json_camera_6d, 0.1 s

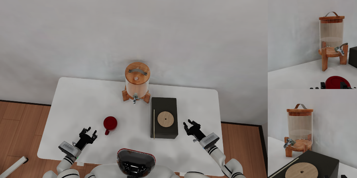R 318 203 1203, -47 -58 67, 86 -47 20, 28. L -249 250 1203, 46 -62 64, 87 45 -19, 36. Camera 1361, 0 -44 -90
{"right": {"position": [0.318, 0.203, 1.203], "rotation": [-0.200, -0.665, -0.719, 0.861, -0.470, 0.195], "gripper": 0.028}, "left": {"position": [-0.249, 0.250, 1.203], "rotation": [0.169, -0.643, -0.747, 0.874, 0.449, -0.188], "gripper": 0.036}}

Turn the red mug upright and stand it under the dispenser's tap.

{"right": {"position": [0.315, 0.217, 1.198], "rotation": [-0.278, -0.701, -0.657, 0.813, -0.536, 0.228], "gripper": 0.028}, "left": {"position": [-0.237, 0.277, 1.194], "rotation": [0.242, -0.689, -0.683, 0.836, 0.505, -0.214], "gripper": 0.034}}
